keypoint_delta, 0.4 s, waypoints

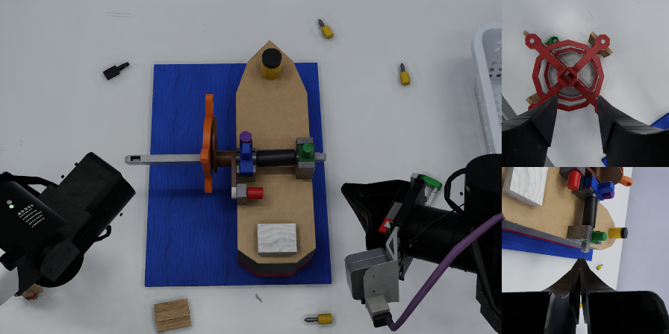R 123 710 249, -85 40 35, -17 -83 54, 0. L -267 752 209, -57 71 41, 57 -2 82, 41. Camera 860, 1 93 37, 100 -1 0

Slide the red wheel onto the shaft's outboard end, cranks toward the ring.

R500500500500500500500500500 L498500498499501500494499492
